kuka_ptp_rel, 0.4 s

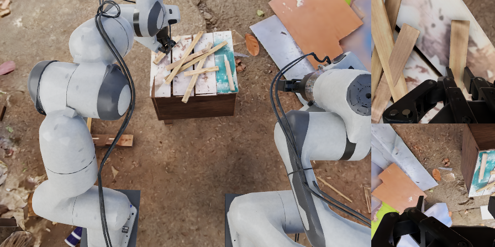R joints 6 -66 -15 -160 -16 124 1, 345 -320 639, 48 -1 -88, 1 100 0, 88. L joints -8 31 -5 -101 -8 129 29, 628 93 346, -7 -13 -99, 59 79 -15, 20. Camera -37 -22 1402, 32 2 -95, 4 -100 -1

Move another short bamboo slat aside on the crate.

R: GRIP(87.2)
L: PTP_REL {A1 0.42, A2 0.02, A3 -0.50, A4 0.07, A5 0.37, A6 -0.01, A7 -0.20}
L: GRIP(0.0)
